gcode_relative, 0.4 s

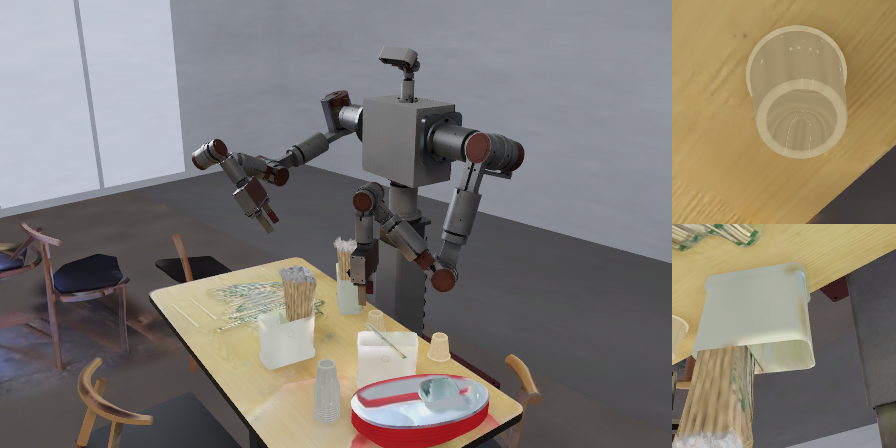R 483 -93 264, -42 35 -84, -64 -77 1, 82. L 363 270 121, -3 3 -100, -79 -61 0, 70. Camera 1325 1547 933, -52 -78 -34, -83 56 0

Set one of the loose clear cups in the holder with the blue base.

T1 G91 G1 X0.0 Y0.0 Z0.0 A0.0 B0.0 C0.0 S82.3
T2 G91 G1 X-9.2 Y7.0 Z-18.2 A0.0 B0.1 C0.0 S69.9
